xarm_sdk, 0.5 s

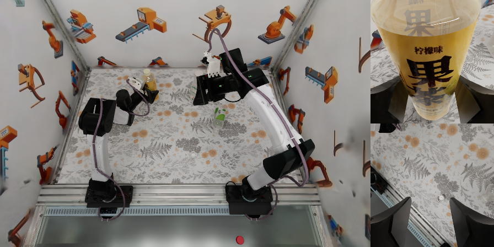R 298 -87 301, 34 64 -69, 56 -73 -40, 57. L 526 147 91, 80 -60 3, -61 -80 0, 61. Camera -168 -19 944, 49 -1 -87, -1 -100 1
right.set_servo_cartesian([297.9, -87.0, 301.3, -149.9, -37.3, 18.1])
right.set_gripper_position(503)
left.set_servo_cartesian([526.1, 147.4, 90.6, -2.4, -88.2, 145.2])
left.set_gripper_position(541)

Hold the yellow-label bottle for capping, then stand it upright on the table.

right.set_servo_cartesian([285.8, -84.3, 275.3, -154.7, -35.3, 23.1])
right.set_gripper_position(513)
left.set_servo_cartesian([526.2, 149.6, 77.3, 58.9, -88.9, 84.4])
left.set_gripper_position(509)
